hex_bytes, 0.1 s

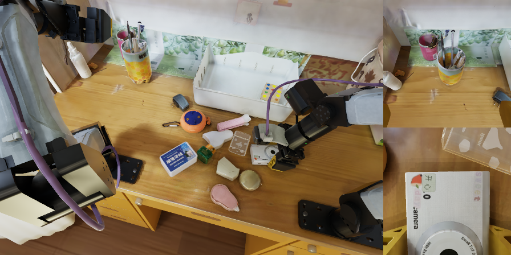R 230 546 294, -40 92 1, 3 0 100, 57. L -233 258 461, 19 55 82, 98 0 -22, 93. Camera 560, 1 82 58, 100 -1 0

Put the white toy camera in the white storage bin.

800800800800800800D3F800800800800800800000
